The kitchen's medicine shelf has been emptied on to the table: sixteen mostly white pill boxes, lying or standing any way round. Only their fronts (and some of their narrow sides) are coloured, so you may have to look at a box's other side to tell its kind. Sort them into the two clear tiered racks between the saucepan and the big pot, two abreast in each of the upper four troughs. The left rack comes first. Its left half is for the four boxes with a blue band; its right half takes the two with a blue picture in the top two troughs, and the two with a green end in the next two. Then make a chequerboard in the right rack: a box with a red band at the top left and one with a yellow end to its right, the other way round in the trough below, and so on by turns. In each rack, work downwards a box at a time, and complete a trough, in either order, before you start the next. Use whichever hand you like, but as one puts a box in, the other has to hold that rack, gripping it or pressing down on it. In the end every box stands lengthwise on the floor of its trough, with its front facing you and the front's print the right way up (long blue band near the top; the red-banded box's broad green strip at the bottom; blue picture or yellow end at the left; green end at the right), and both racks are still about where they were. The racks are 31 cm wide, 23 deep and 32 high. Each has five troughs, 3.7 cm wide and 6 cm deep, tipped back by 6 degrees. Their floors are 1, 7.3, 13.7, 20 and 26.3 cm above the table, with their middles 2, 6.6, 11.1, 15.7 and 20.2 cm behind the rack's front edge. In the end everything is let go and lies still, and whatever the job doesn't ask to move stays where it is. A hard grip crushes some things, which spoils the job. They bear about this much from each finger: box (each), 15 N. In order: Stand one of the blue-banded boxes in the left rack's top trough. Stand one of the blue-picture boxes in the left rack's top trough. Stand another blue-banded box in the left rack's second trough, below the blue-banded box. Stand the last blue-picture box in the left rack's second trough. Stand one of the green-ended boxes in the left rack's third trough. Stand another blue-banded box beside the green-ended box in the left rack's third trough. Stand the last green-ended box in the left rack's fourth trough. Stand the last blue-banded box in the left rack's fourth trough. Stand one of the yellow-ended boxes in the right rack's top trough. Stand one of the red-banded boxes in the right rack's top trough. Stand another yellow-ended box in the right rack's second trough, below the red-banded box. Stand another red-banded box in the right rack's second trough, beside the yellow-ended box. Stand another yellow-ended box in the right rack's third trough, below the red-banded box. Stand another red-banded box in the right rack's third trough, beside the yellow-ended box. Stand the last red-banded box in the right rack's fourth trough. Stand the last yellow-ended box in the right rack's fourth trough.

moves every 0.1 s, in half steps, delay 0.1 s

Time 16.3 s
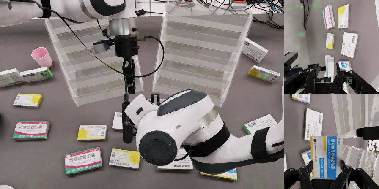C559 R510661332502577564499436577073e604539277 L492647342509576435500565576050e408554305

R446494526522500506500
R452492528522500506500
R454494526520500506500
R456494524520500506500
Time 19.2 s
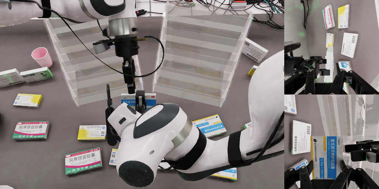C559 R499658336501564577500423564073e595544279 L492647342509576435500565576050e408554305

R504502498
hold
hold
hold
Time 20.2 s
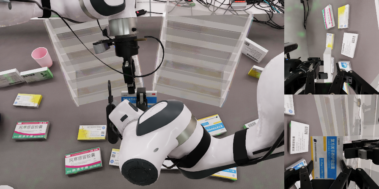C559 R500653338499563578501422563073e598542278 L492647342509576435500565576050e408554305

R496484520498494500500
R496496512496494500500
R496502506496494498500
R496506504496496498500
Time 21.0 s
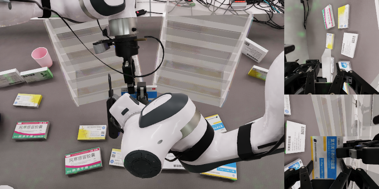C559 R500651340497563578500422563073e599541278 L492647342509576435500565576050e408554305

R498502502
hold
hold
hold
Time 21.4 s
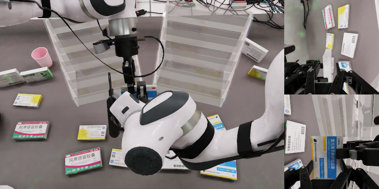C559 R500651341497564577499423564073e600541278 L492647342509576435500565576050e408554305

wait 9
L500500500502502498468
L500500500502504496468
L500500500502504496470
L498500500502504496488
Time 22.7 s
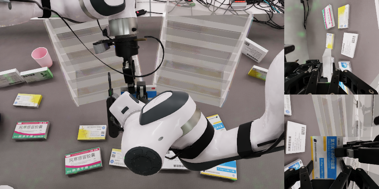C559 R500651340497564577500423564073e600541278 L492647342509576435500565576019e408554305

L500500500502504496500
L500500500502504496500
R500502500500500500515
R500502502500500500515
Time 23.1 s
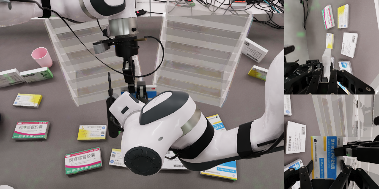C559 R500651340497564577500423564074e600541278 L492647342509576435501565576019e408554305

R500502502500500500515
hold
hold
hold
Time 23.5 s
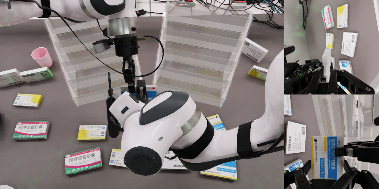C559 R499651340497564577500423564088e600541278 L492647342509576436502565576019e408553305

hold
hold
hold
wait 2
R500492490
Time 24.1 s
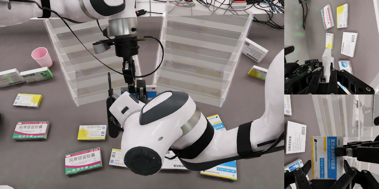C559 R500651341497564577500423564088e600541278 L492647342509576436502564576019e408553305

R500482480
R500474468 L488502522504500502500
R502464460498498498500 L480504544508498502500
R506466468 L462486556512498502500
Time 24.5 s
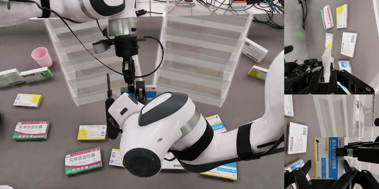C559 R498651338497565576499424565088e600541277 L491647343509577437502563578019e408553305

R510468480 L448462560514496502500
R514476490 L438442560514496502500
R516484494 L450448544510496502500
R518494502498494494500 L446446534510498504500
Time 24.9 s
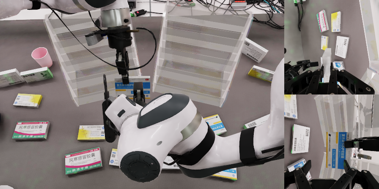C559 R498649336496566575499425566088e600540276 L486643351510582443500557582019e406551304

R518502512492488492500 L440446528510498506500
R518510520488482490500 L434442530510498506500
R516510518488486494500 L444454522506498504500
R518518524488484494500 L442450524508498504500
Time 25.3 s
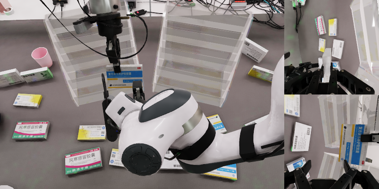C559 R498650338495569572491428568088e601540277 L478634357510586450498550586019e401546300

R516524526486482494500 L438450528508498504500
R514532530484478492500 L432444534510496506500
R512526524488484494500 L444456526506498504500
R510530526486484494500 L440454528508498504500
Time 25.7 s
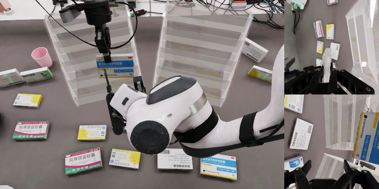C559 R499653344492573568482432571088e603540280 L471626363510589456495544589019e398542296

R506538524484480494500 L438454534508498506500
R504544528482476492500 L432448540510496506500
R504538522486482494500 L446460530506498504500
R502546534484480494500 L446458534510496504500
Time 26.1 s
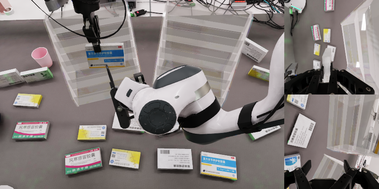C559 R500657349489578562472438573088e603541284 L463620368509592462493538592019e395540293

R496552542480474492500 L444458540514496504500
R494560552476466492500 L438456550518494506500
R492568564474462492500 L436454556522494504500
R490572566474462494500 L436456562524492504500
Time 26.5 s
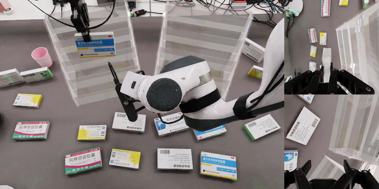C559 R502664355485584552457447573088e604545291 L456613375508595471490530595019e392537290

R486576562476460496500 L436458564524492504500
R482578554476460498500 L436464564524492504500
R480578548476460500500 L436466566522492504500
R478576538476460500500 L438470568522492502500
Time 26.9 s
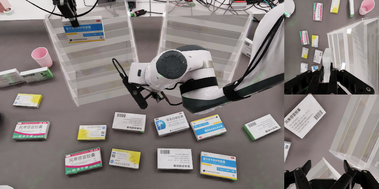C559 R503674364481590540442457569088e604551301 L448607383507598483486518597019e389536288

R478572532476460502500 L438472570524492502500
R476562518480466504500 L438474570524492502500
R476552508484472506500 L438474568524492502500
R476532500490482508500 L454482548516494502500
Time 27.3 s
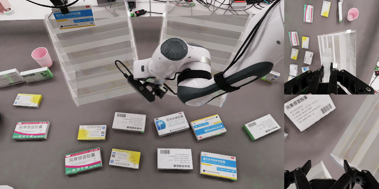C559 R503686370477594525427466560088e607560313 L438601395507600498481503598019e387534285

R478514494494490506500 L456486544514496502500
R482500492496496506500 L460490542512496502500
R484494492496498506500 L460492544512496502500
R488492494 L468496534510496502500
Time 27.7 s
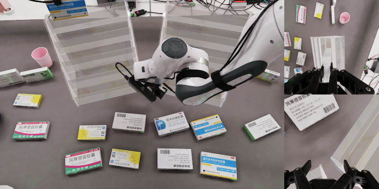C559 R501688370475594522425466558088e607564317 L433599401507600506479496598019e385534284

R490494496 L470502530508496502500
R494498498 L474506526508496502500
R496500498 L476508524508496502500
R498504496 L476508522506496502500
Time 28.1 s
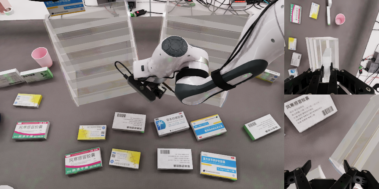C559 R500687370473594521426466558088e608564317 L430599405506599511478491597019e384533284

R498504496 L476506518506496502500
R498504496 L476506518506496502500
R500500498 L478506518506496502500
L480504516
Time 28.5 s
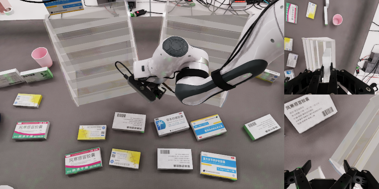C559 R500688369472594520426466558088e608564318 L429600407506599514477488597019e384533284

L484502512
L486502508
L488500508
L488500506
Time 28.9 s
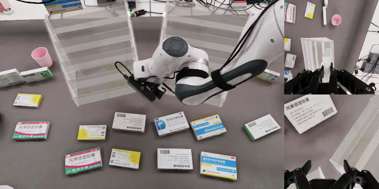C559 R500688369472594520426466558088e608564318 L427600408506599515477487596019e384533284

L490500506
L494500504
L498500504
hold
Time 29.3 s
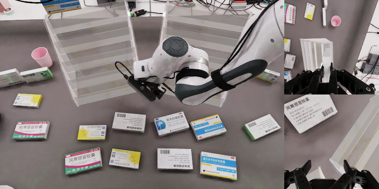C559 R500688369472594520426466558088e608564318 L426600408505599515476487596019e384533284

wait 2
R502502502
R502506506
R502510506
R500514506
R500518504
R500522504
R498528502 L502514504498500498500
R496530502 L502528504494500498500
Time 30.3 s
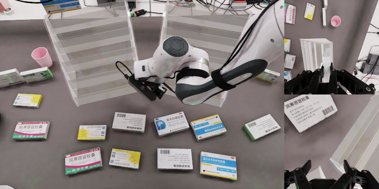C559 R501688370473594520426466558088e608565318 L426601408505599515476487596019e384533284

R494526502 L502540504492500496500
R496526502 L502548506490500494500
R496526500 L504552504488500492500
R496526500 L508550504488500490500
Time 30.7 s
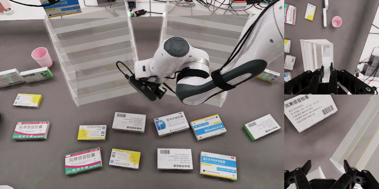C559 R500689370472594520426465558088e608565318 L425606409504599512475490596019e384534286

R496524500 L512546502490500488500
R498524498 L512540502492502488500
R498524498 L512532502494502490500
R500524498 L512522500496504490500
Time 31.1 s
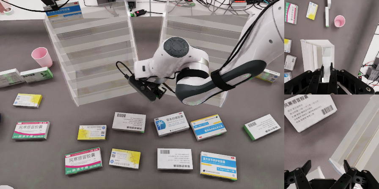C559 R500689370472594521426465558088e608565318 L425612410505600508474494596019e385535289

R498524498 L512518498498504490500
R498524498 L512518498498504490500
R498524498 L510522496498504490500
R500524498 L510526496498504490500
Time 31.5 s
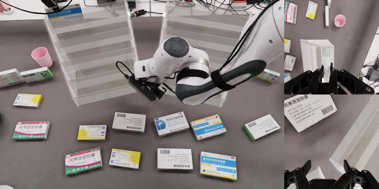C559 R500689370472594521426465558088e608565318 L425614410505600508474494596019e385536290

R498524498 L510524496498504490500
R498524498 L510518496498504490500
R498524498 L510512496498502492500
R500524498 L510508496498502492500
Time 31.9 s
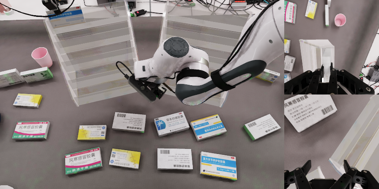C559 R500689370472594521426465558088e608565318 L425616410506600508474494596019e385536290

R498524498 L510508496498502492500
R498524498 L510508496498502492500
R500524498 L506506496498502492500
R498524498 L504506498
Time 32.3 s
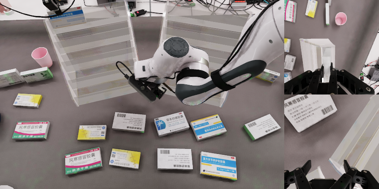C559 R500689370472594521426465558088e608565318 L426617410508599507474495597019e385536290

R498524498 L500502498
R500524498
R498524498
R498524498
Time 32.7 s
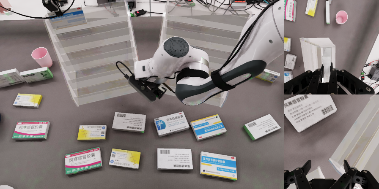C559 R500689370472594521426465558088e608565318 L426617410510599507475496597019e385536290

R498524498
R500524498 L502498498500500500507
R500524498 L502498498500500500507
R498524498 L502498498500500500506
R498524498
R498524498
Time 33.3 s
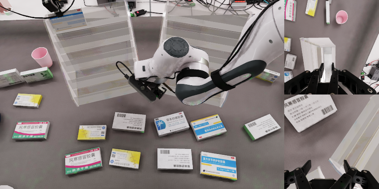C559 R500689370472594521426465558088e608565318 L426617410510599507475496597026e385536290

R498524498
R498524498
R498524498
R498524498
R500524498
R498524498
R500524498
R500524498 L504470488498502500500
R500524498 L508444480496502500500
R498524498 L508440478494502502500
R500524498 L524458462488504502500
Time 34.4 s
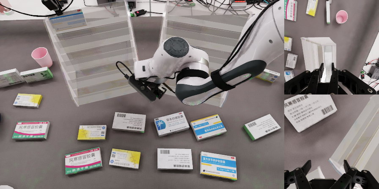C559 R500689370472594521426465558088e608565318 L427612408510599506476496597026e385535289

R500524498 L540486450484504502500
R498524498 L554512440480504502500
R498524498 L560528438478504502500
R498524498 L560534438476504502500
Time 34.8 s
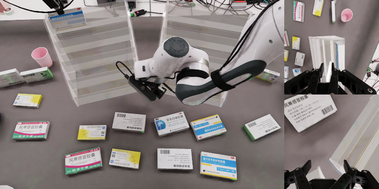C559 R500689370472594521426465558088e608565318 L435610399511599499480504598026e386535288

R500524498 L558542442476502502500
R506496490498504498500 L554544448478502502500
R512468484496506498500 L550544452480500502500
R516456480494508498500 L540536462482500504500
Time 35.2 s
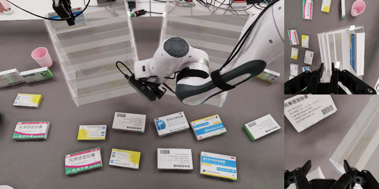C559 R500688370471594520427465558088e609564318 L444615390511599488484513598026e388536288

R536452462488518500500 L540538458482500504500
R560458444482524498500 L546538454480500504500
R582470430478530498500 L552542448478500502500
R592478420476534496500 L556546444476500502500
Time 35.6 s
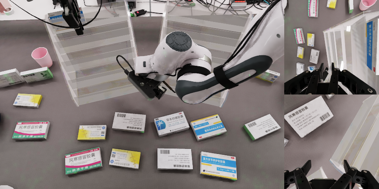C559 R501684367470594516432467566088e611562317 L450619384511598481487520597026e390537290

R594486418476534496500 L558548444476502504500
R592488416476536496500 L558548444476502504500
R588492416476536498500 L558546446478502504500
R586492418478536498500 L558544448478502504500
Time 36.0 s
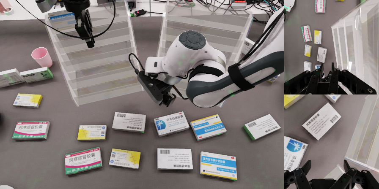C559 R511683356472596507443477579088e618555313 L459625375511595471490530595026e393538292

R586496420478536498500 L558542448476502502500
R586498420478536496500 L558542448476502502500
R584502422478538496500 L558542450476502504500
R582506422480538494500 L560542452476502504500
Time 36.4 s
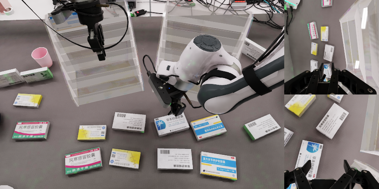C559 R522683344473596498459491591088e624550310 L469632364511591460494541591026e396541295

R576522430484532494500 L562540452478502504500
R570536436488528494500 L562542452478502504500
R550528456492520496500 L562542452476502502500
R534514472496514496500 L562540452476502502500
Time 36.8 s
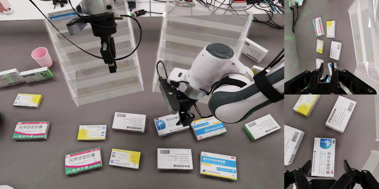C559 R531688335474596493471499596088e627548308 L479637355511586451498550587026e400544298

R522500488500508496500 L558538456478502504500
R514494494502506498500 L550536462480502504500
R514494496502506498500 L544530470482500504500
R514494496502506498500 L528520484486500504500
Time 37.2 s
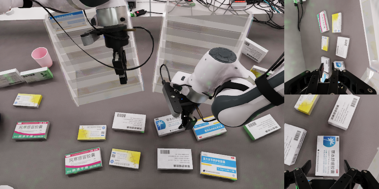C559 R531689334474596492472500596088e627548308 L487643347510581443501557582026e404548301

R514494496502506496500 L522516488488498504500
R512494496 L520512490490498506500
R508496496 L518512488490498506500
R502498498 L518512488490498506500
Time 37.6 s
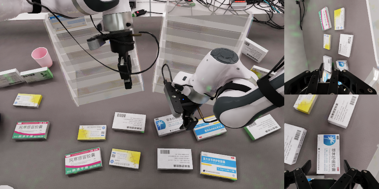C559 R533689334475597494475500597088e627546307 L490644344510579440502560580026e406550302

L518514490490498506500
R494500498 L518514492492498506500
R494502498 L516514492492500504500
R494502498 L516514492492500504500
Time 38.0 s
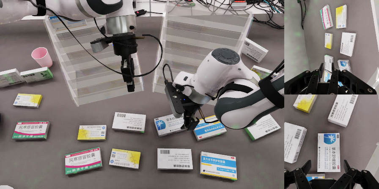C559 R534688334476597494475500597088e627546305 L492645342510578438502562578026e407551303

R494502498 L512512496492498506500
R494502498 L508508500494498506500
R496502500 L504506504494498506500
R496502502 L504506504494498506500
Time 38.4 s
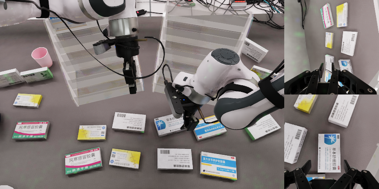C559 R534688334476597494475500597088e627546305 L493646341510577437503563578026e408552304

R498502502 L502506504494498506500
R498502502 L502506504496496506500
R498502502 L504506504496498504500
R498502502 L502506504
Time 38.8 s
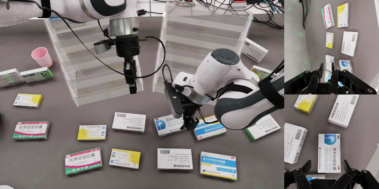C559 R534688334476597494475500597088e627546305 L493646341509576436501564577026e408553304

R498502502
R498502502
R498502502
R498502502 L498496498
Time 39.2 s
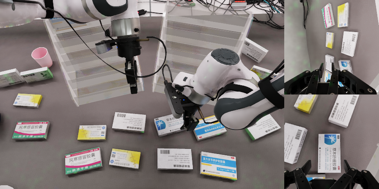C559 R534688334475597494475500597088e627546305 L494647342509576435501565576026e409555306

L498496498
L496498498
L496498498
L496498498
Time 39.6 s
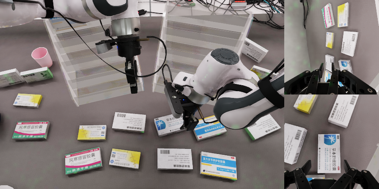C559 R533688334475597494475500597088e627546306 L494647342509576435501565576026e409555306

L496498498
L496498498
L496498498
L496498498
L496498498
L496500498
L496500498
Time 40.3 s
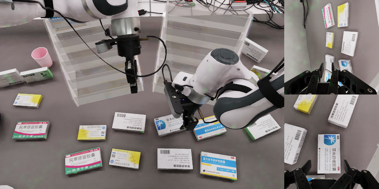C559 R533688334475597494475500597088e627546306 L494647342509576435501565576026e409555306

L496502498
L496502498
hold
hold
R496512500
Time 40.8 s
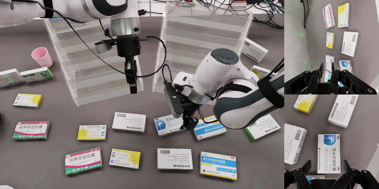C559 R533688334475597494475500597088e627546306 L493647342509576435501565576026e409554305

R490526502
R486536500500498500500
R482540498
R480538498
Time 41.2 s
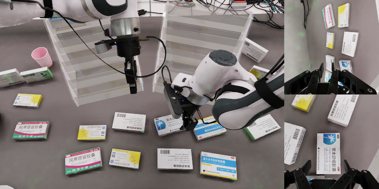C559 R533692334476597493474500597088e625548307 L493647341508576435501565576026e409554305

R484526498
R486522500
R488518502
R488520502
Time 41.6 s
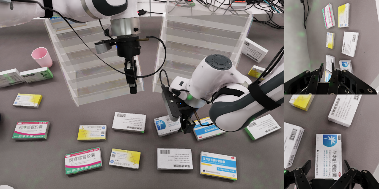C559 R532696333476597492474501597088e622550310 L493647342508576435501565576026e409554305

R488520500
R488520498
R490516498
R490510500
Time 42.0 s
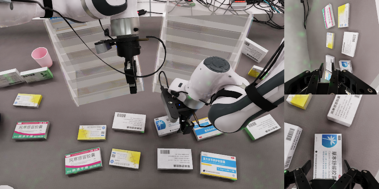C559 R531698333476597492474501597088e621551311 L493647342509576435501565576026e409554305

R492506502
R494504502
R494502502
R494502500
